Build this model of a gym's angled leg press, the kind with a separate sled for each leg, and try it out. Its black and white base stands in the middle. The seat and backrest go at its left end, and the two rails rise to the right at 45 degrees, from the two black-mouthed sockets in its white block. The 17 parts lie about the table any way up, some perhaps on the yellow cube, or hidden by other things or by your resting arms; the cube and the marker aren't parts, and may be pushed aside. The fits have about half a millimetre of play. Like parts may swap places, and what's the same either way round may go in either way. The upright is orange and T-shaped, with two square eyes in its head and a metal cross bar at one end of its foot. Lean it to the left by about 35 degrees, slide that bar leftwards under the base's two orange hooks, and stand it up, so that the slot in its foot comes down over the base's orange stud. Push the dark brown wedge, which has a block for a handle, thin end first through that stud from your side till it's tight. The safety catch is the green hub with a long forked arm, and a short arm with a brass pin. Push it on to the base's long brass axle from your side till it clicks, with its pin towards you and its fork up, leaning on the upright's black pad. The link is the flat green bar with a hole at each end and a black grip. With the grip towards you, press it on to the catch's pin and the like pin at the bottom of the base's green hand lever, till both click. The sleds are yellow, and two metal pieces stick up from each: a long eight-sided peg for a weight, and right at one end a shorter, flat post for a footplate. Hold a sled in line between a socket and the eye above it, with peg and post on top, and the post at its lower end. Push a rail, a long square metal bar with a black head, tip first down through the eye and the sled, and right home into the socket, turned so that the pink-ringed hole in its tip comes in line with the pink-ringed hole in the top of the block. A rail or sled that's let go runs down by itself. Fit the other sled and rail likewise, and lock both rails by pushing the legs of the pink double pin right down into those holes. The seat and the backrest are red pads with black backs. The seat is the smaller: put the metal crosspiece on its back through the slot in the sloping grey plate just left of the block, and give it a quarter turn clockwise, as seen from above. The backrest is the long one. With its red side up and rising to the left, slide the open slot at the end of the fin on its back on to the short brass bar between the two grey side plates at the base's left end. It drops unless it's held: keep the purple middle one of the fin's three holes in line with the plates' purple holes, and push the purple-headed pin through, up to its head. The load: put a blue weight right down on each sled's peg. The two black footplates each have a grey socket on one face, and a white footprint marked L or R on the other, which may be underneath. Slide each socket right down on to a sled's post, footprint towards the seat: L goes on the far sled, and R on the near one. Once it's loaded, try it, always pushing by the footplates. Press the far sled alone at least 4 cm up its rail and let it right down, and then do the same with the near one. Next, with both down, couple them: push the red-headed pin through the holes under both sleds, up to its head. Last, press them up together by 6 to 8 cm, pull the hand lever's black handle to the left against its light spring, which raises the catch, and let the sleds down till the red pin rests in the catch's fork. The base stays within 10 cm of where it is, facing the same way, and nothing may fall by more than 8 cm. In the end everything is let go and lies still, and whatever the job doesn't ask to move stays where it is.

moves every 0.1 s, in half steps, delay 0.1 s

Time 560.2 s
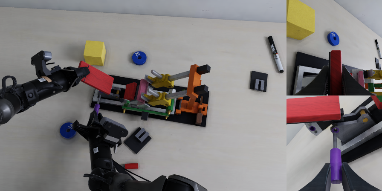C566 R465725332480535592569571487014 L458705358563548561567426489014

L500496502
L500496502
L500496502
L500496502
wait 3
L500500502
L502504500
L502504500
L502504500
L502504500
L502504500
L502504500
